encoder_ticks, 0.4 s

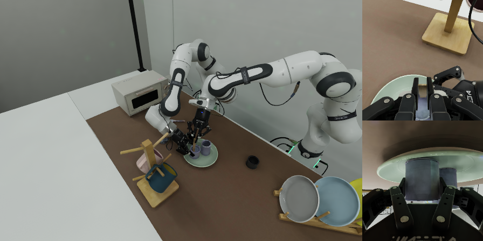R joints 4 39 18 -95 52 115 57, 552 -10 42, -33 76 -56, -92 -38 2, 57. L joints -34 21 -22 -102 64 119 -108, 566 -5 150, 66 29 -70, 40 -92 -1, 14. Camera 993 370 787, -49 -56 -66, -75 66 0
2091,2486,2252,966,2634,3360,2693,57,1657,2282,1801,887,2773,3397,818,14

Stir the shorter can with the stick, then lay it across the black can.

2091,2486,2252,966,2634,3360,2693,17,1662,2232,1791,816,2764,3422,804,0
